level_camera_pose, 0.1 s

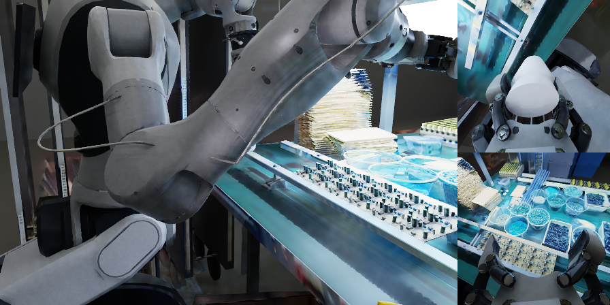R 321 8 679, 74 24 63, 65 0 -76, 126. L 58 92 1016, 19 97 -12, -57 0 -82, 73. Camera 334, 0 23 97, 100 0 0
R580502420574524563565500424126 L514523504519597488443500418073

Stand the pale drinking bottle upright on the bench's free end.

L517520510517598495458502409033
